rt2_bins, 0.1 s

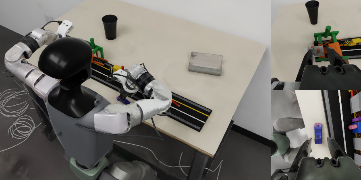R 261 9 43, 7 35 -94, 98 -19 0, 41. L 326 345 142, 74 -1 -67, -5 -100 -4, 34. Camera -354 -464 923, 56 39 -73, 57 -82 0

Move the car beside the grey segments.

0 128 128 128 128 128 128 133 121 129 127 124 127 124 152
